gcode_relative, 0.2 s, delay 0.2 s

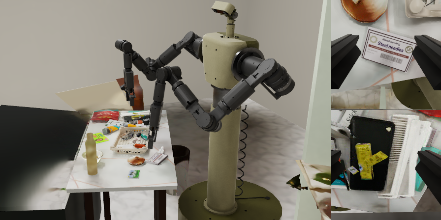R 393 -435 101, -3 -1 -100, -3 -100 1, 78. L 440 109 87, 12 -9 -99, -49 -87 2, 59. Camera 952 1674 853, -33 -88 -34, -94 35 0

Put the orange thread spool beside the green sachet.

T2 G91 G1 X4.9 Y-38.0 Z-1.7 A-0.2 B-1.3 C-3.7 S60.1
